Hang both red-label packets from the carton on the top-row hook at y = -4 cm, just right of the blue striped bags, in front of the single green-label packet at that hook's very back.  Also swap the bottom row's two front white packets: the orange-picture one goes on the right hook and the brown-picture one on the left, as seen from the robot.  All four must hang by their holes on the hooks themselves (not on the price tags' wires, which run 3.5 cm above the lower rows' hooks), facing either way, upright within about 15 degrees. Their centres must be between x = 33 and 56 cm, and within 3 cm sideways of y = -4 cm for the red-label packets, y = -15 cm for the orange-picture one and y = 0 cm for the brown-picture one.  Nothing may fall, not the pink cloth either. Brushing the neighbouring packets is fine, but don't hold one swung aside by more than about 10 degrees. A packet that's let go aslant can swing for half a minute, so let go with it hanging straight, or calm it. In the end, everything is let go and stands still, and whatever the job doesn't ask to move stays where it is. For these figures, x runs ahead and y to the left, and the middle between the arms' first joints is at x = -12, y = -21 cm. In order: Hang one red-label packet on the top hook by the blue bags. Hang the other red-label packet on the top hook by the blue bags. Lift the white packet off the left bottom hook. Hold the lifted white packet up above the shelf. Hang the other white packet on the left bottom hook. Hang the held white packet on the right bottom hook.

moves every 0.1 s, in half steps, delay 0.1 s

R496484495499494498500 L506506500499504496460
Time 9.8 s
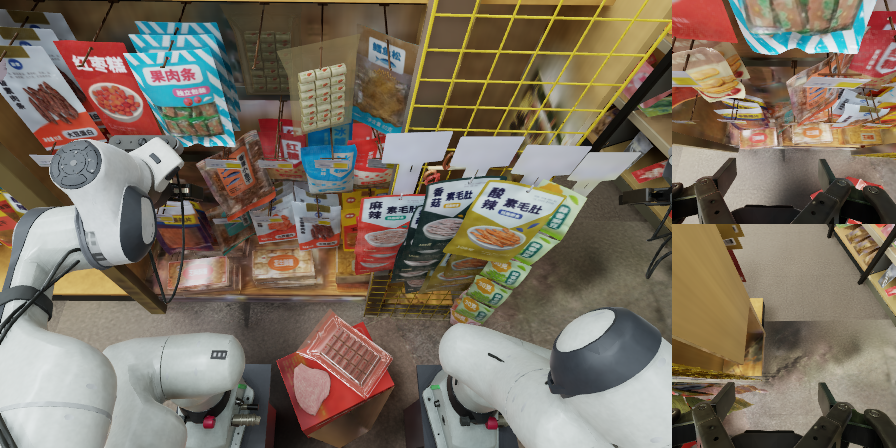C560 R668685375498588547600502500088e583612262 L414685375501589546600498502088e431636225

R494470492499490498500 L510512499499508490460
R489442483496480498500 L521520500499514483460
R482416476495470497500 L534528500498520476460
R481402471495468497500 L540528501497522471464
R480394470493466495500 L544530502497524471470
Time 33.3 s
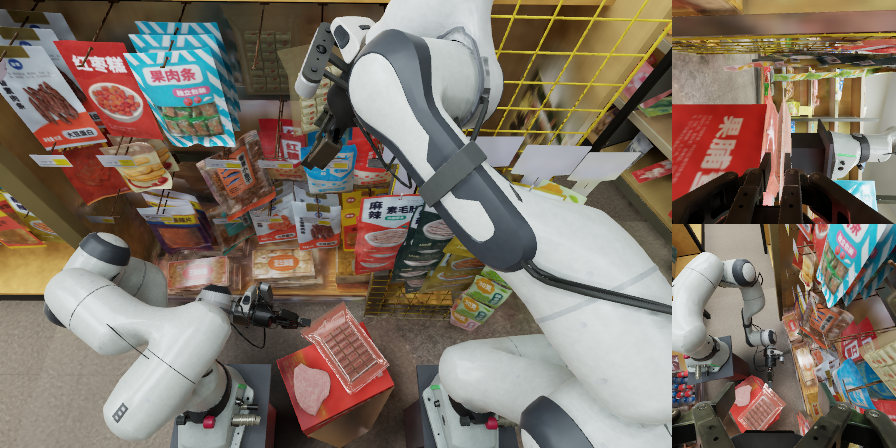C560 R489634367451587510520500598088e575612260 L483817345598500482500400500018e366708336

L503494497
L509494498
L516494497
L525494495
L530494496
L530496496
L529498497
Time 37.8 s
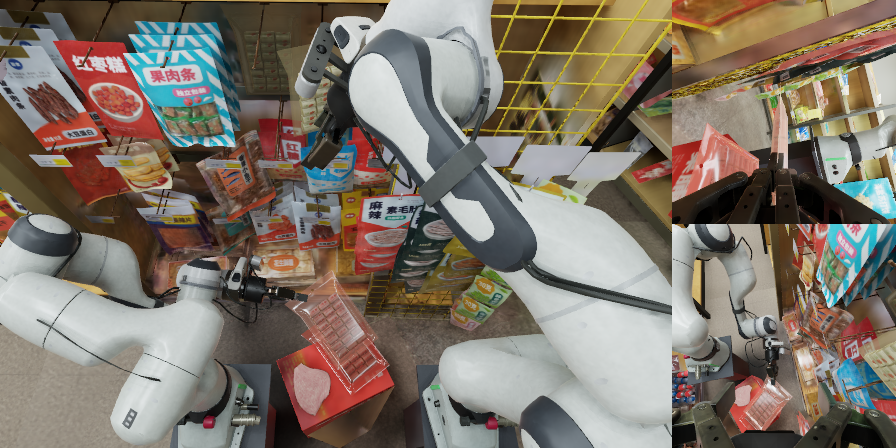C560 R489634367451587510520500598088e575612260 L482782353598513487509404473003e358674326

L468336511546502498498
L469336513544502497498e505386363
L468336514544502497498e514396358
L467336517546502495498
L466338518546502495498
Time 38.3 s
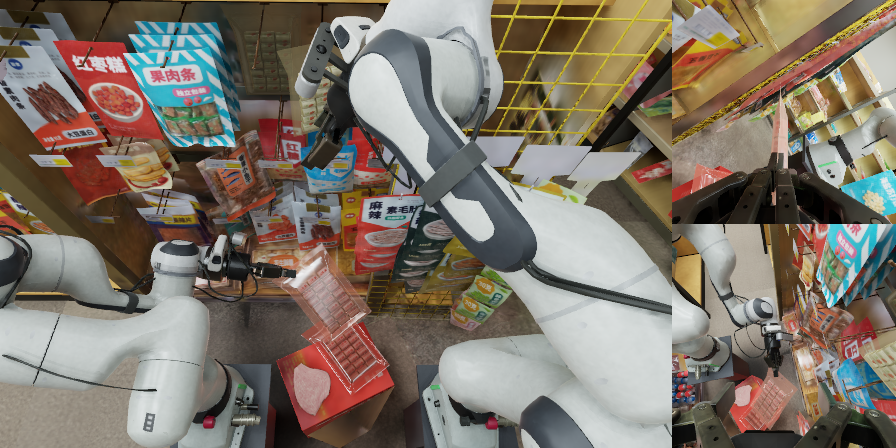C560 R489634367451587510520500598088e575612260 L475754360598516493510414450003e358653305

L466340521546500495498
L467342525546500495498
L468340530546500495498
L466338531543500495498
L465336532543500495498
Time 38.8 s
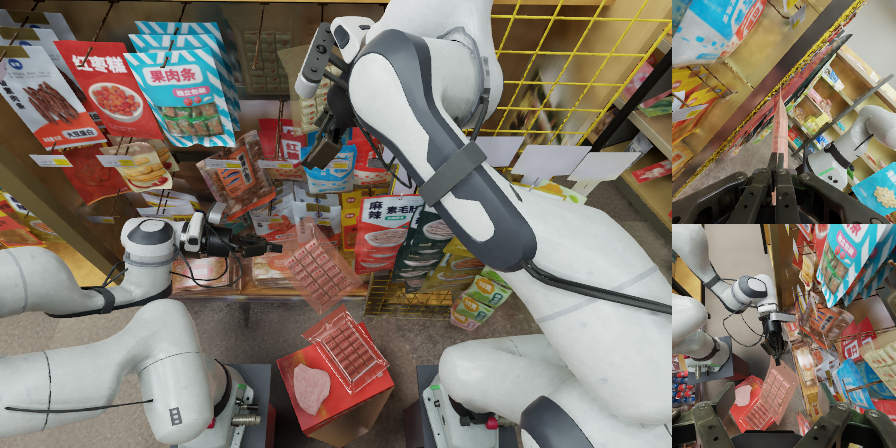C560 R489634367451587510520500598088e575612260 L467725366598518498511432428003e364640278

L459330526537500498498e519518382
L454322523531502497498e516530385
L463352518523502494498
L454346510520504496498
L448338500518506500498
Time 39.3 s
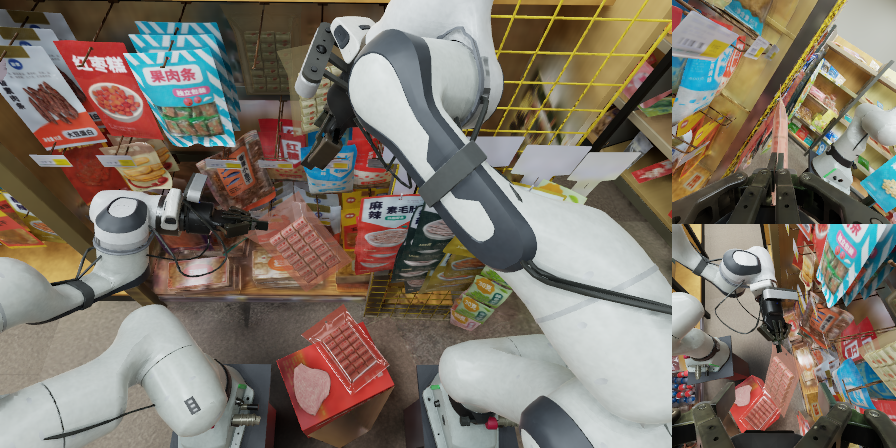C560 R489634367451587510520500598088e575612260 L461704370597523501514444418003e371636262

L458364496516506500498
L447354493515508506498
L438348489516508510498
L430330485516510513498
L440360488516508510498
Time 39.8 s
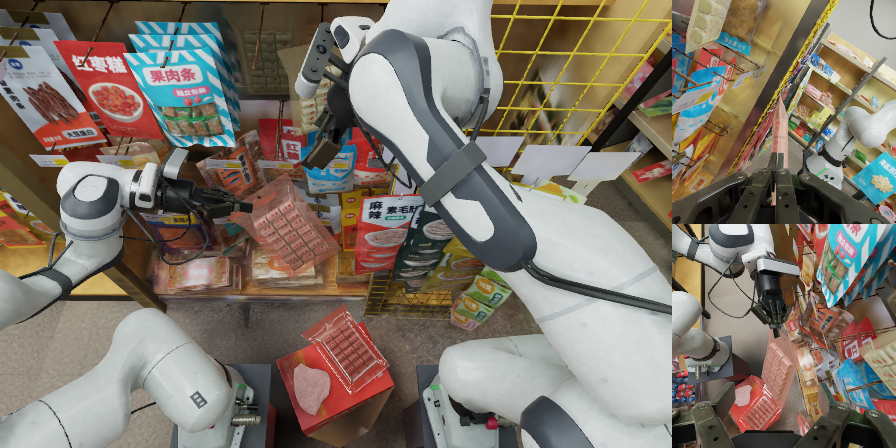C560 R489634367451587510520500598088e575612260 L456687370597526498513447416003e375636255

L437358485516506510498
L434356480515508511498
L427338478514510514498
L438366482515506511498
L443366488516506516498
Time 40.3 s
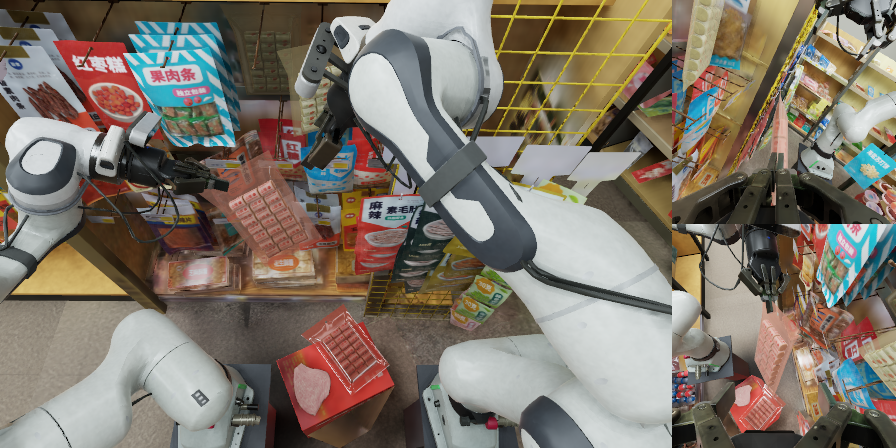C560 R489634367451587510520500598088e575612260 L446663368594534494512452413003e377636251

L448364491515508518498
L471358506519514526498
L492354525521516534498
L518360550523520543498
L538370567523520549498
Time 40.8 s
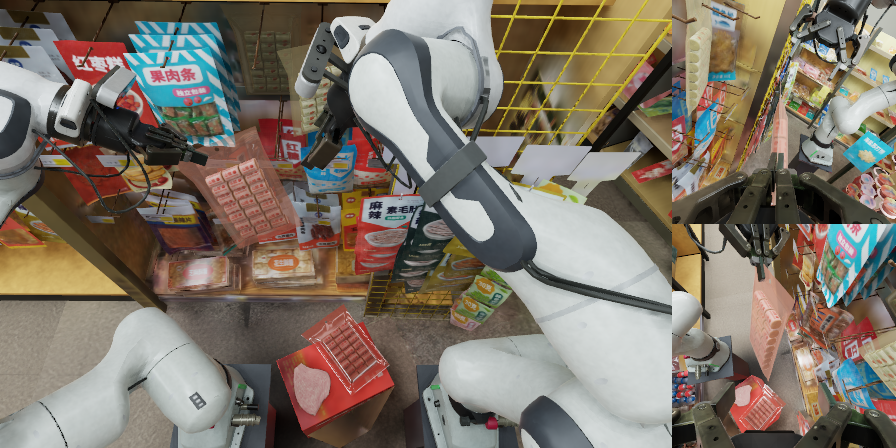C560 R489634367451587510520500598088e575612260 L442644368590544493513459410003e377635254

L546386586523520549498
L545398598524516548498
L531426605524510538498
L515448602520506527498
L495464585518504519498
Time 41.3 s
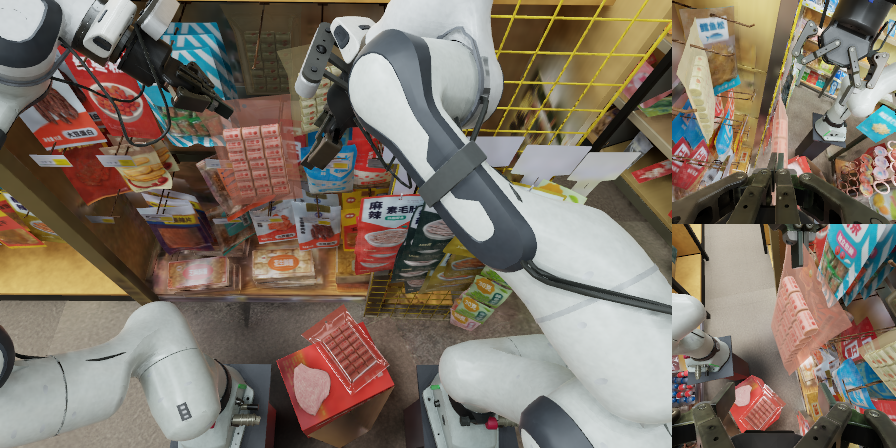C560 R489634367451587510520500598088e575612260 L455628381575566489510472405003e384621276

L478474573516504510498
L471476559515502506498
L470474549514502501498
L475470542514502501498
L478466529513502500498
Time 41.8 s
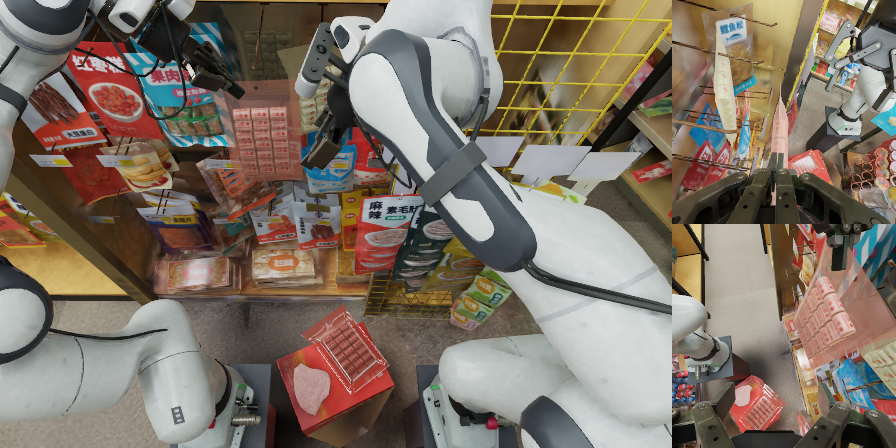C560 R489634367451587510520500598088e575612260 L458629395569572491511477403003e393616288

L480464530511502501498
L482464528511502501498
L482466528511502501498e501500523
L482466528510502499498e501500523
L481466524510502499498
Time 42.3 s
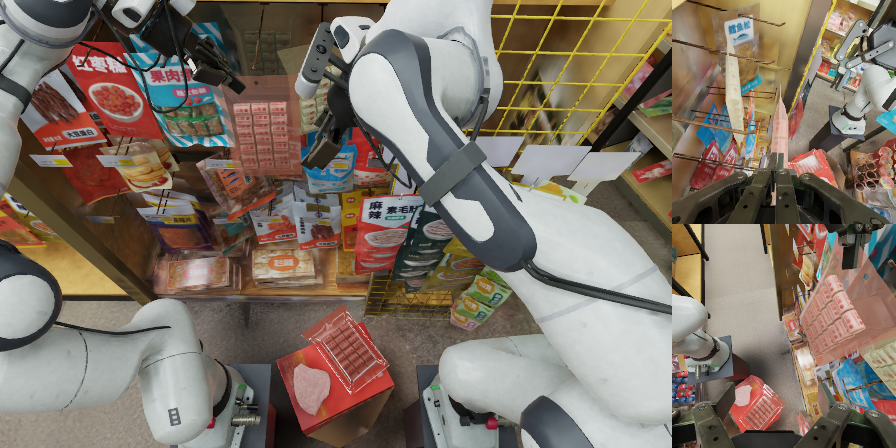C560 R489634367451587510520500598088e575612260 L457630399569572491511478403003e394615291

L480466522510502499498
L478466521510502499498
L480464517510502499498
L480464514510502499498
L481464508510502499498
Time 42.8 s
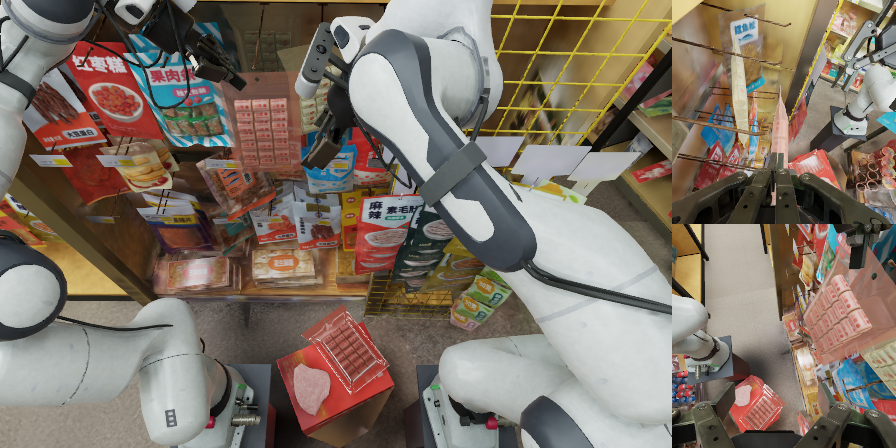C560 R489634367451587510520500598088e575612260 L457630401569572492511478403003e395615293

L481462505510502499498
L481462505510502499498
L481462505510502499498
L483468504509502498498
L486478502506502500498
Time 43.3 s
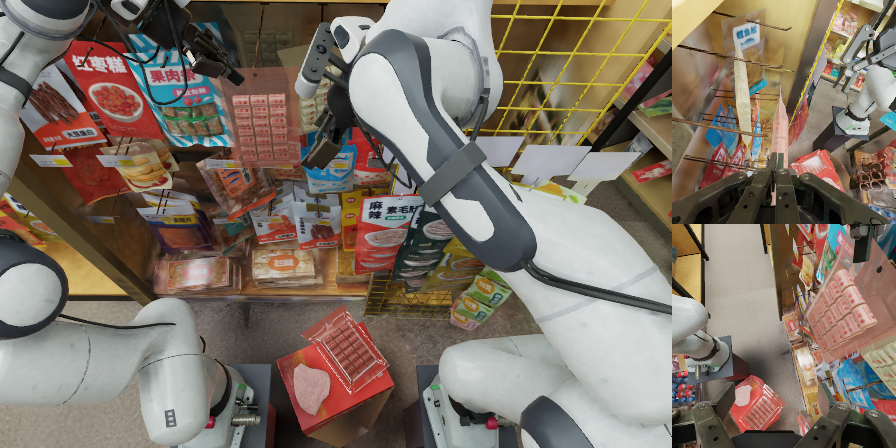C560 R489634367451587510520500598088e575612260 L456628402569572493511480403003e395615294

L493492501
hold
L501506502
L500506500
L498506501
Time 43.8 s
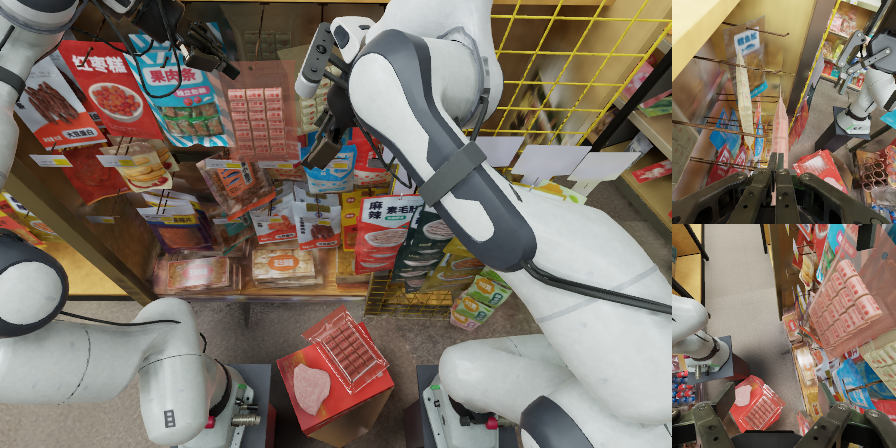C560 R489634367451587510520500598088e575612260 L455625402569572494510482402003e395615294

L497504500
L497504500
hold
hold
hold
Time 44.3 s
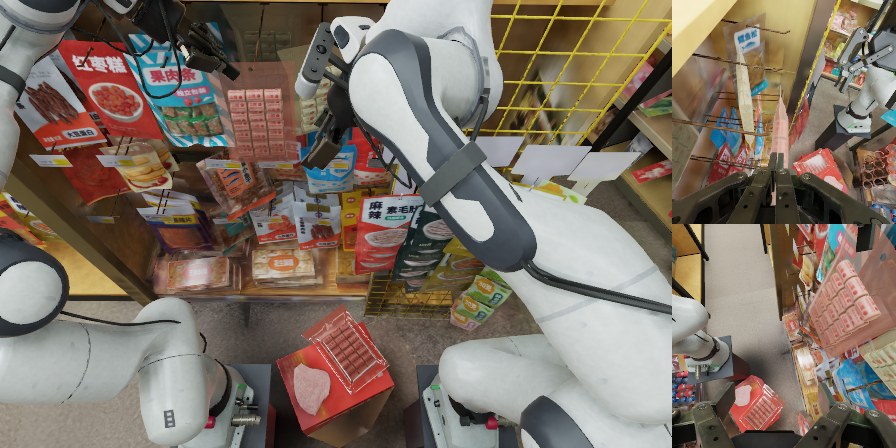C560 R489634367451587510520500598088e575612260 L455626403569572494510482402003e395615295

hold
L502502499
hold
L503504500
L504504502
L504504505
L504504507
L503502513
L503502519
L504502523
L506498526
L508494528
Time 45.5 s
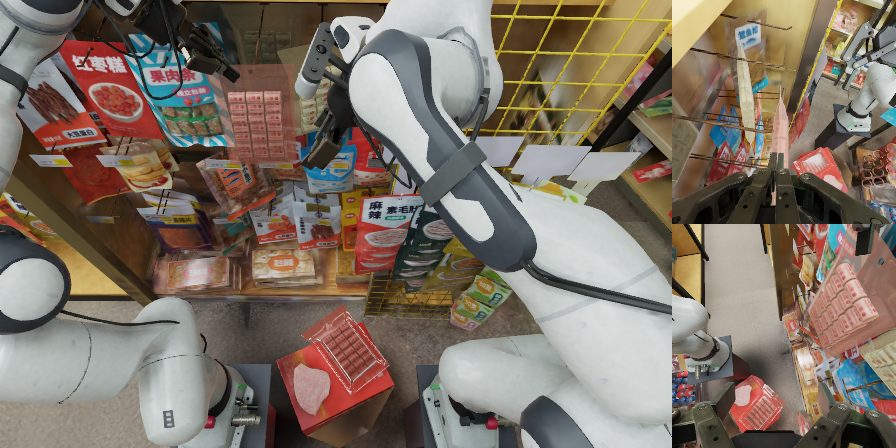C560 R489634367451587510520500598088e575612260 L455628404568573493510481402003e395615295

L508492528506498498498
L506496529509498498498
L506500532512496498498
L507502536516496497498
L506506542519496497498
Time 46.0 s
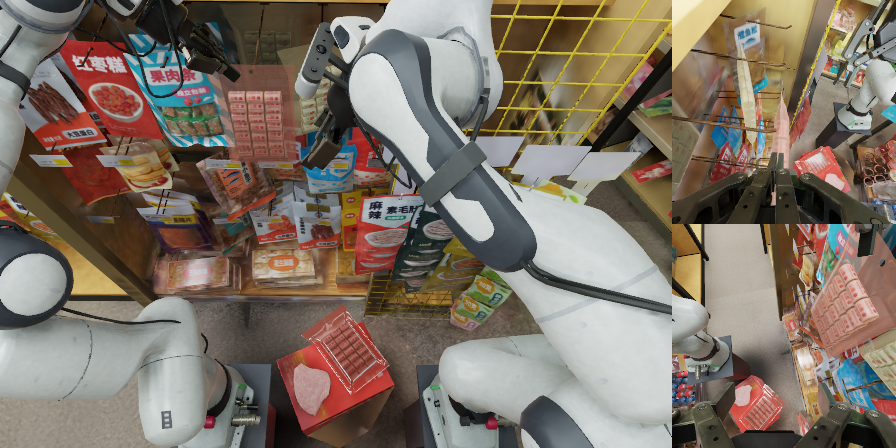C560 R489634367451587510520500598088e575612260 L454628405568573493508483402003e395615296

L507506539517494499498
L500500500500500500498
L500500500500500500498
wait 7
L500498500
L502496499497498500498
L503492495496494498498
L507488489493492498498
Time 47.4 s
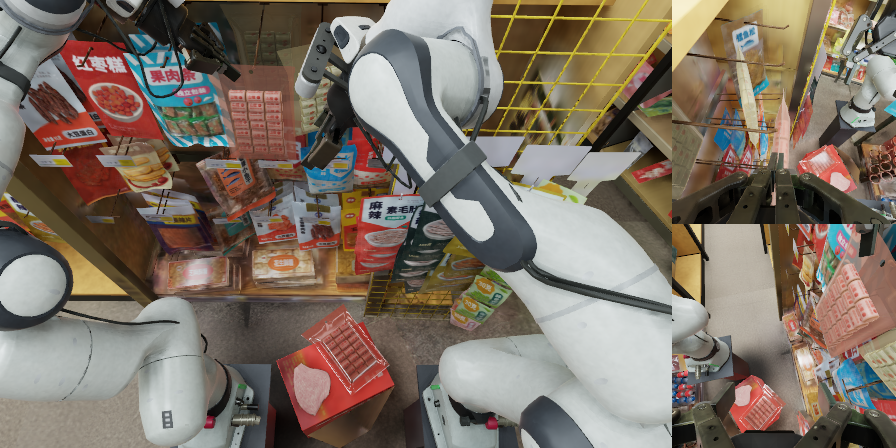C560 R489634367451587510520500598088e575612260 L454628405568573494506486401003e395615296

L508486491492490499498
L508484491493490498498
L508484494496492498498
L505484496497494497498
L503486497
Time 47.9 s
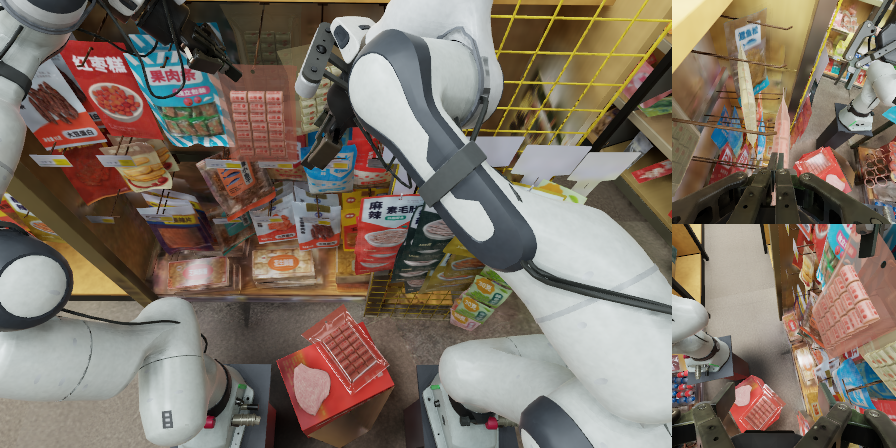C560 R489634367451587510520500598088e575612260 L455628405568573493509483402003e395615296

L500486497
L500486497
L500486497
L500486497
L503488497
L505490496
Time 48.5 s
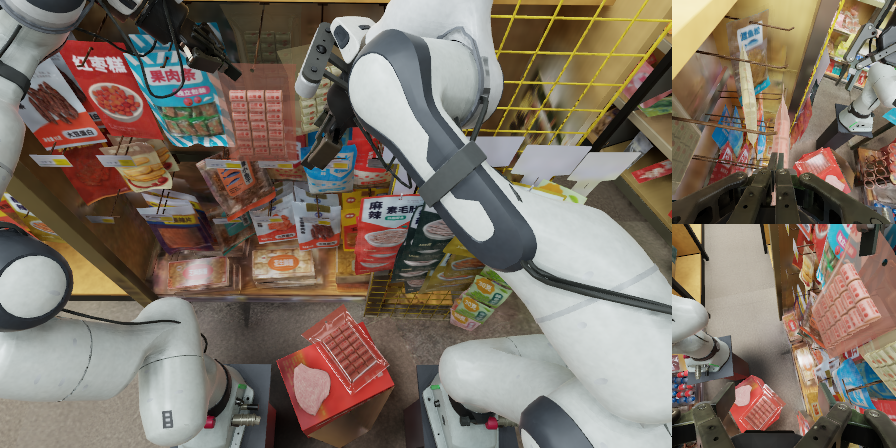C560 R489634367451587510520500598088e575612260 L455627405568573494510482402003e395615296

L506492498
L506496498
L506498498
L504500499
hold
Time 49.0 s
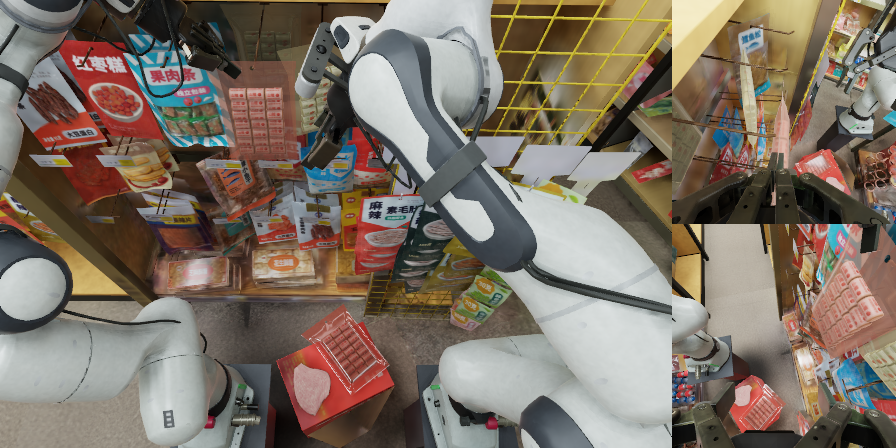C560 R489634367451587510520500598088e575612260 L455626404569572495511482402003e396615295

hold
hold
hold
hold
hold
hold
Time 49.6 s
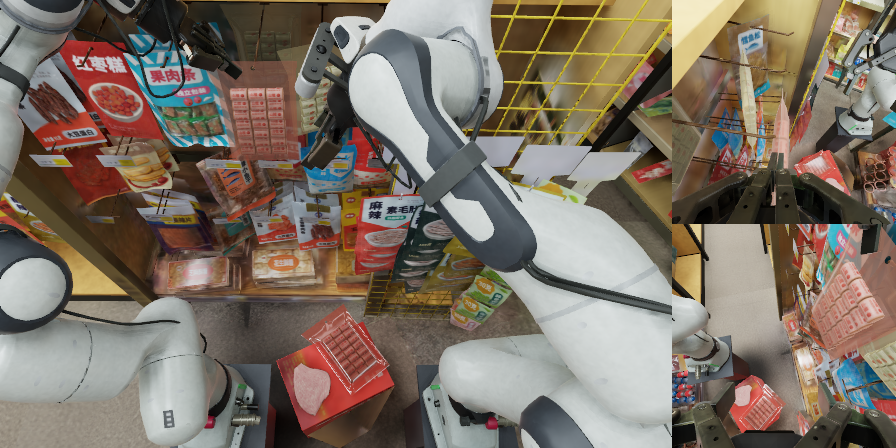C560 R489634367451587510520500598088e575612260 L456626404569572495511482402003e395615295

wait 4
L498500501
L498500504
L500500506
L499500511
L500500516
L501502520
L502504524503502503498
L503506526508502504498
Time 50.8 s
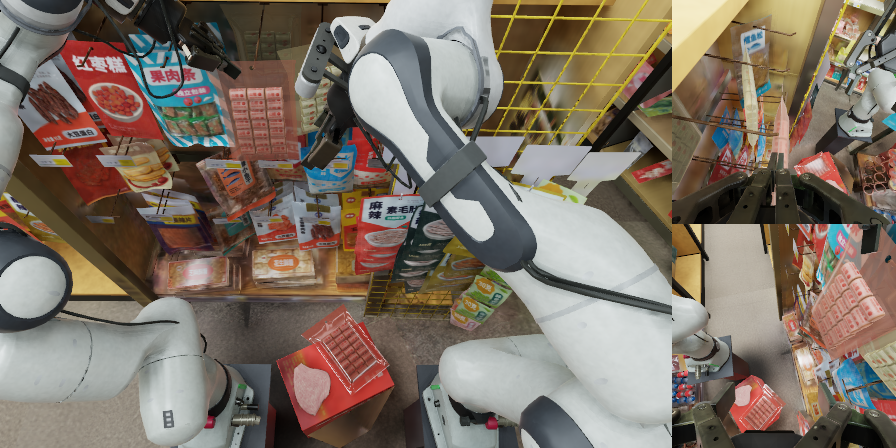C560 R489634367451587510520500598088e575612260 L455627405570571494512481403003e395615296

L503506526511502504498
L503508526515504506498
L502514524518504506498
L502514522515504506498
L499512524518502506498
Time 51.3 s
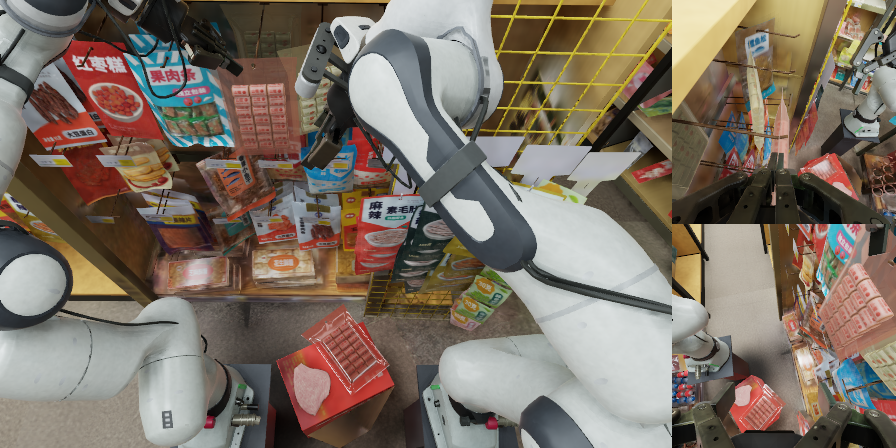C560 R489634367451587510520500598088e575612260 L456627408571570497511486402003e395615296

L497514521519504505498
L493512516518504506498
L491512511515504506498
L492512506512504505498
L491510502511504507498
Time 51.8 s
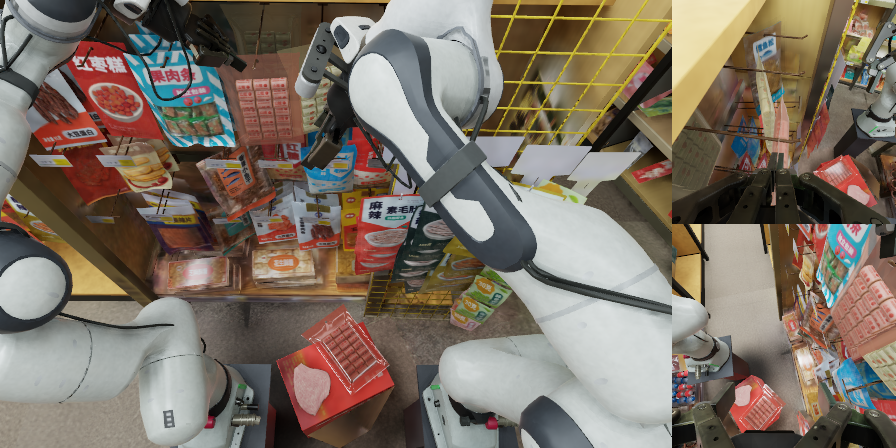C560 R489634367451587510520500598088e575612260 L457628412572570503511493401003e395615295

L492508499509504505498
L492508496508504506498
L492508496507504505498
L492508496507504505498
L493506498505504503498
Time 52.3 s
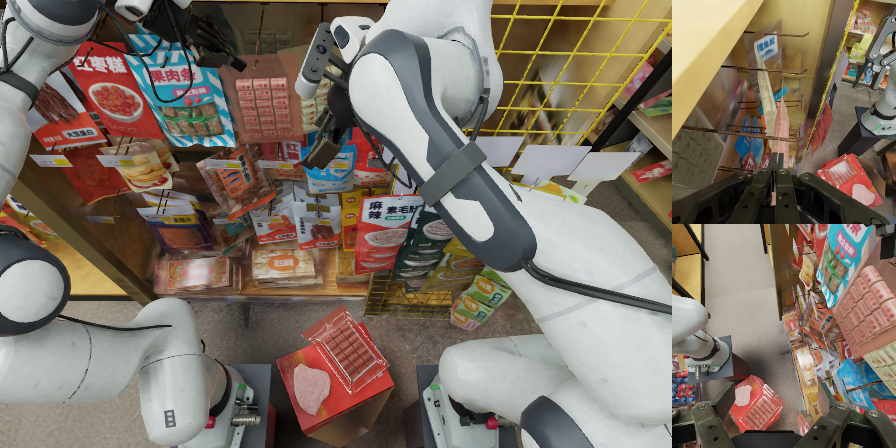C560 R489634367451587510520500598088e575612260 L456629413571570505511496401003e395615294

L495502497
hold
hold
hold
hold
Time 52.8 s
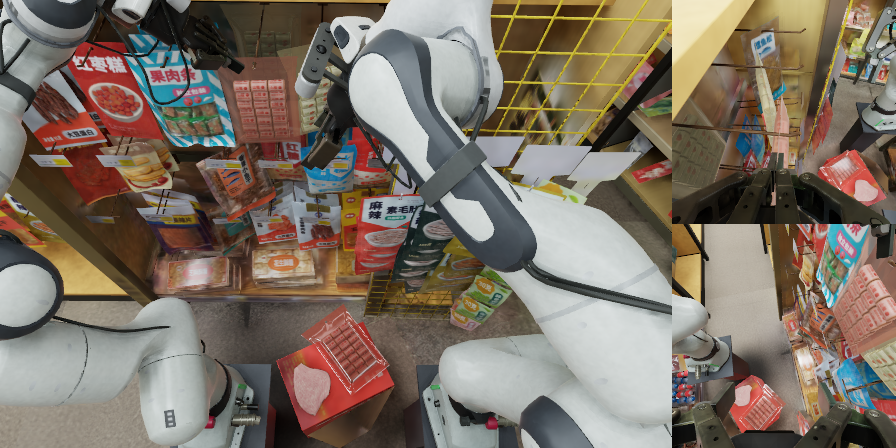C560 R489634367451587510520500598088e575612260 L455629412570571505509498400003e393616294

hold
hold
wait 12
L498500504498500501514
L498500504498500501511
L500500503498500501511
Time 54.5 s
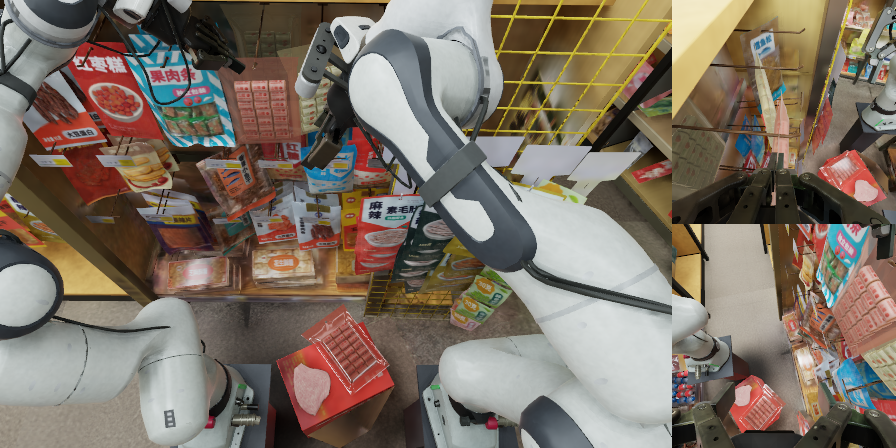C560 R489634367451587510520500598088e575612260 L456629412571571505509498400008e393616294

L498500501
L496498498499498498500
L493494498499496493500
L486478496502492480500
L482462494504490468500
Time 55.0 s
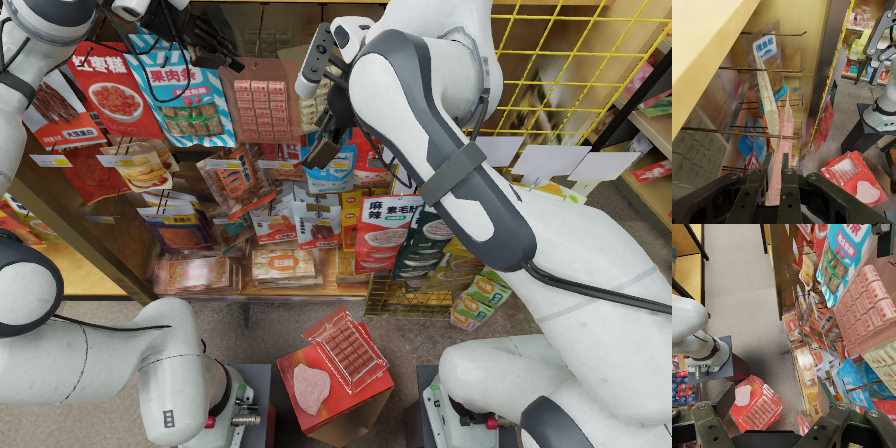C560 R489634367451587510520500598088e575612260 L455628413571570506510499400014e393616294

L477450485505486456500
L474446475506484451500
L471452454504482455500
L471462438501482460500
L473480415493486470500
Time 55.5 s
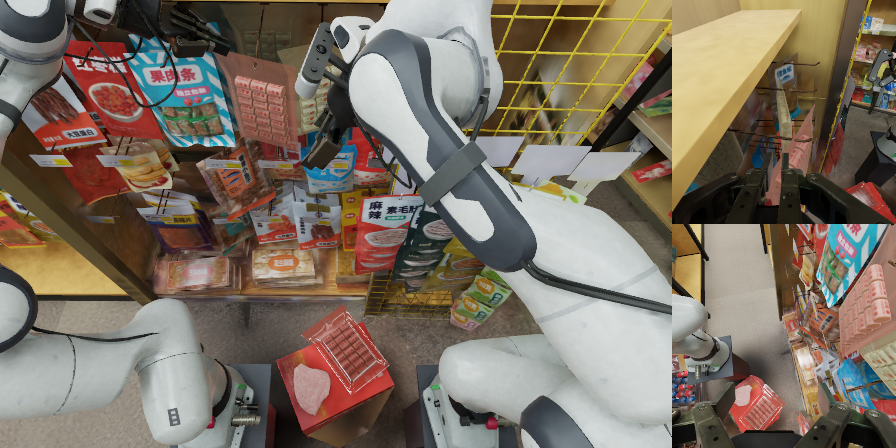C560 R489634367451587510520500598088e575612260 L449620415582555518521501402014e386619287

L476496400488488476500
L483522396482494481500
L488540395477500485500
L494548406476504487500
L497556406474508488500
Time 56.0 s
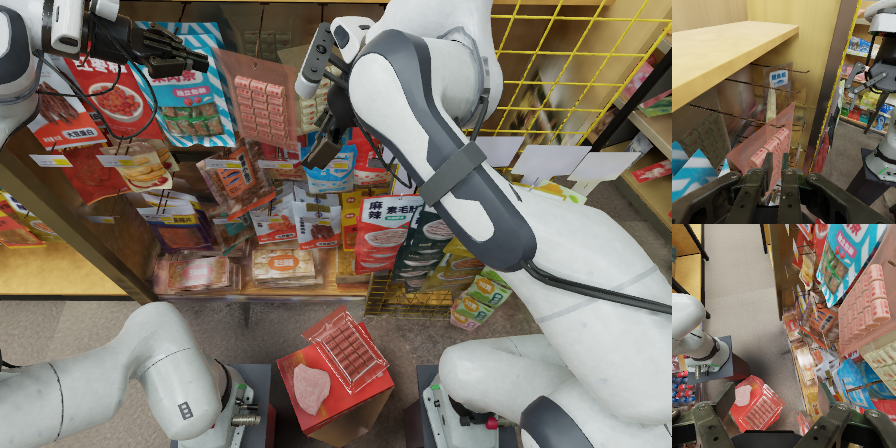C560 R489634367451587510521500598088e575612260 L443620403585548520527492404014e380625274

L497558406474510488500
L496560405473510486500
L493562404471510488500
L491562403470510486500
L491560403473510486500
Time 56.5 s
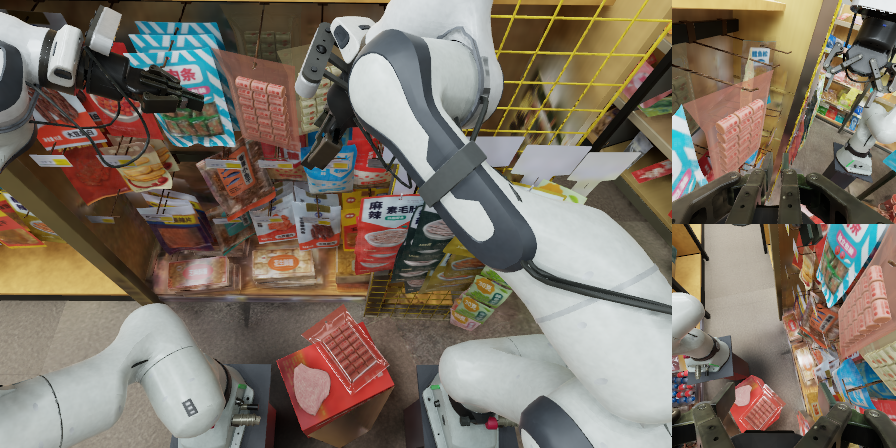C560 R489634367451587510521500598088e575612260 L439633389588548507521475406014e377629266

L497564406474508485514
L502570409474508485514
L507564418477506485514
L520570434481502484500
L532574447486500483500
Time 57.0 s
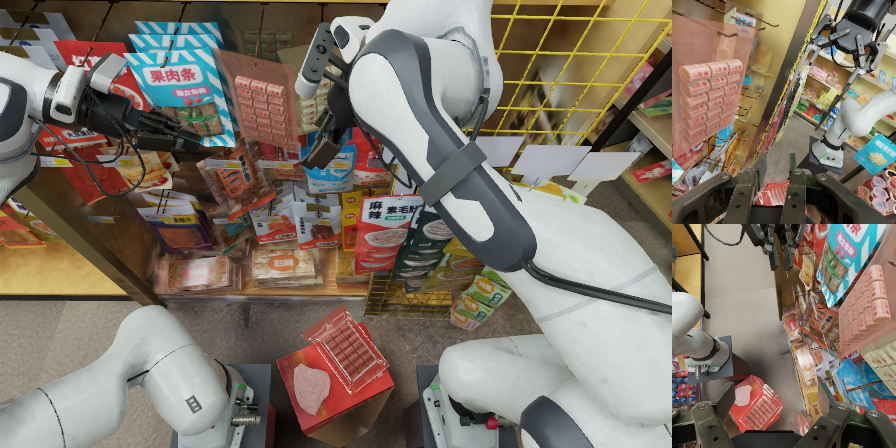C560 R489634367451587510521500598088e575612260 L437645378590544497516461409028e375632261

L538572458490498482500
L545574470495496481500e487538456
L550576476498494478500
L552576478500494479500
L552576478502494477500
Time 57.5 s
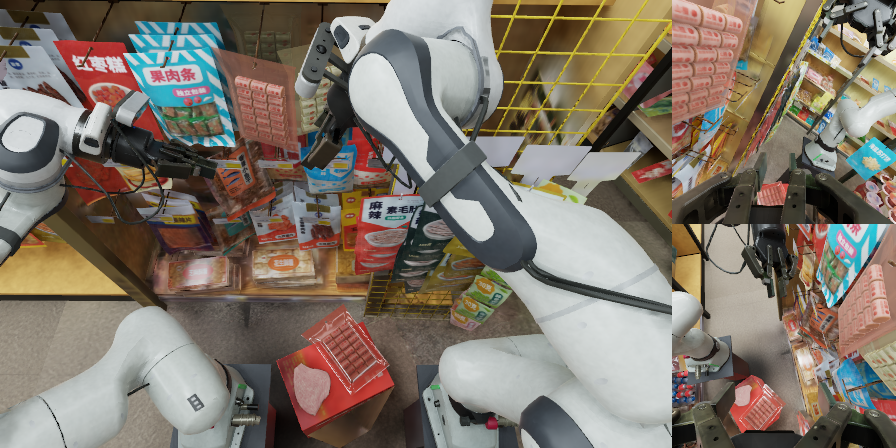C560 R489634367451587510521500598088e575612260 L442662374592539494514452413028e374636257

L550576479502492477500
L550572482500492479500
L550572482500492479500
L550572482500492479500
L550570484500492479500
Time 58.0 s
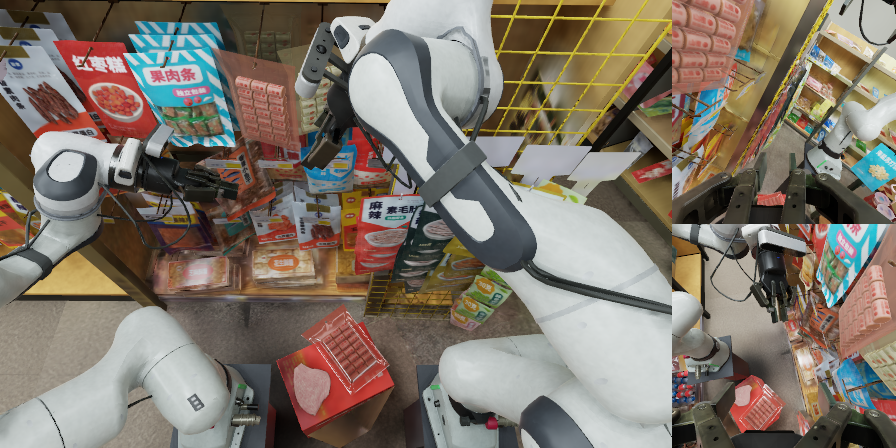C560 R489634367451587510521500598088e575612260 L449679373595531496513450414028e372638257

L551572486500490479500
L553574489500492479500
L553572492500492479500
L552574490497494481500
L548578491496494483500
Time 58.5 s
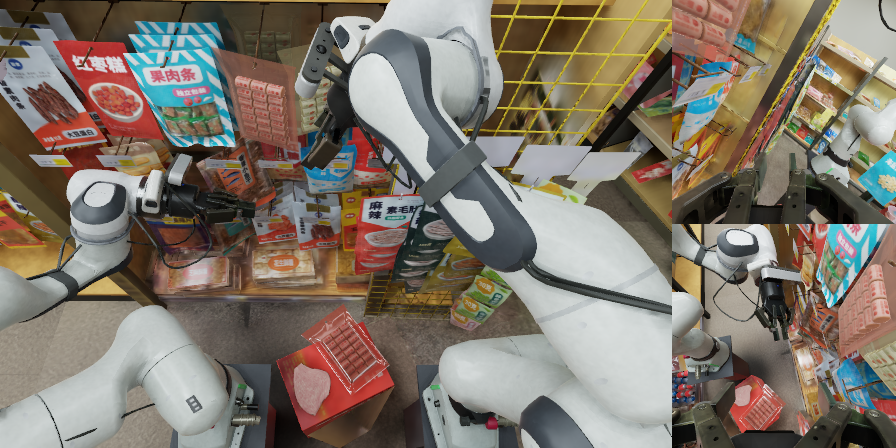C560 R489634367451587510521500598088e575612260 L457695372597523499512448415028e368641259

L543578490493494485500
L534582487488494489500
L526588481484496493500
L519590479481496495500
L513598476479498500500
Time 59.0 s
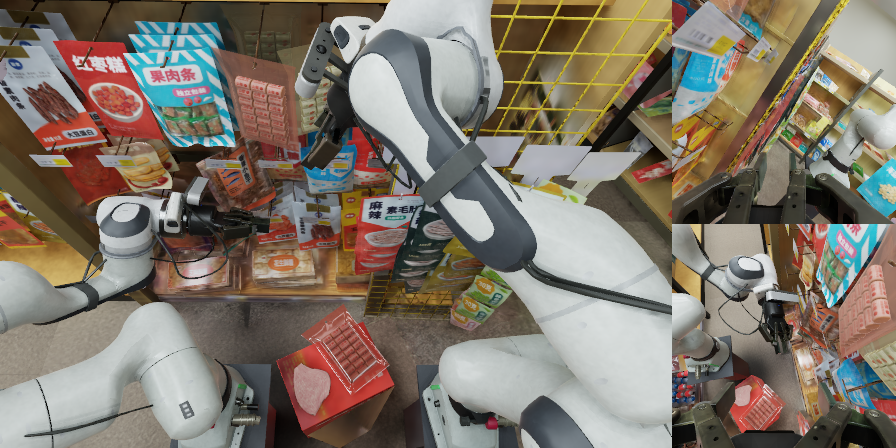C560 R489634367451587510521500598088e575612260 L462709370599515500509441419028e363644267

L512602474477498501500
L511602473477500504500
L510602471477502504500
L505600472477502504500
L502598475478502505500
